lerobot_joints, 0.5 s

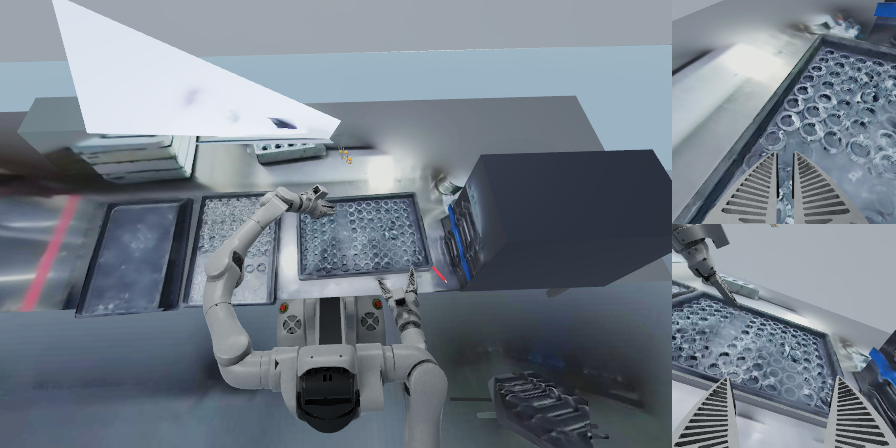R joints -157 5 6 -166 -21 -24 18, 350 -256 160, 91 1 -42, 15 -94 31, 119. L joints 17 28 69 -70 -43 47 -33, 688 -38 94, 32 -57 -76, -87 -49 0, 17. Camera -119 -18 1401, 49 -2 -87, -5 -100 0
{"right_j1.pos": -156.5, "right_j2.pos": 4.6, "right_j3.pos": 5.9, "right_j4.pos": -166.4, "right_j5.pos": -20.6, "right_j6.pos": -23.8, "right_j7.pos": 17.9, "right_grip.pos": 99, "left_j1.pos": 17.1, "left_j2.pos": 28.0, "left_j3.pos": 68.8, "left_j4.pos": -70.2, "left_j5.pos": -43.1, "left_j6.pos": 46.6, "left_j7.pos": -33.3, "left_grip.pos": 14}

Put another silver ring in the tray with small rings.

{"right_j1.pos": -156.5, "right_j2.pos": 4.6, "right_j3.pos": 5.9, "right_j4.pos": -166.4, "right_j5.pos": -20.6, "right_j6.pos": -23.8, "right_j7.pos": 17.9, "right_grip.pos": 99, "left_j1.pos": 15.4, "left_j2.pos": 16.7, "left_j3.pos": 71.2, "left_j4.pos": -53.5, "left_j5.pos": -40.2, "left_j6.pos": 40.7, "left_j7.pos": -35.6, "left_grip.pos": 16}
